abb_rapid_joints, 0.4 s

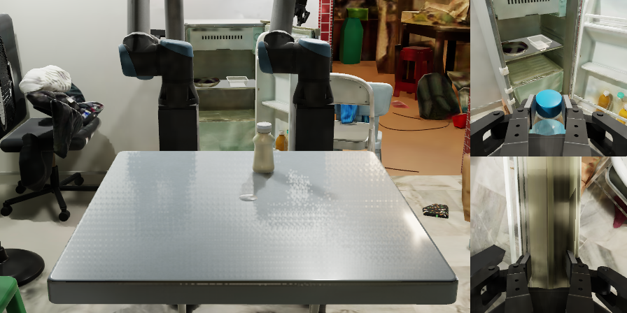R joints -193 -48 52 -84 -81 -39, 755 -245 252, -12 19 -98, 41 -89 -22, 36. L joints -176 -53 147 -246 -119 14, 460 301 151, 81 -42 -41, -46 -89 1, 28. Camera -2289 47 562, 95 0 -30, 0 -100 -1
T_ROB_R: MoveAbsJ [-193.1,-48.3,51.7,-84.4,-81.0,-38.7], vmax, fine, tool0;
T_ROB_R: g_MoveTo 35.7;
T_ROB_L: MoveAbsJ [-175.6,-53.2,147.5,-246.3,-119.1,13.8], vmax, fine, tool0;
T_ROB_L: g_MoveTo 28.2;

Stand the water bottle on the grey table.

T_ROB_R: g_MoveTo 0.3;
T_ROB_L: MoveAbsJ [-158.1,-74.3,154.5,-229.4,-124.4,18.4], vmax, fine, tool0;
T_ROB_L: g_MoveTo 0.2;
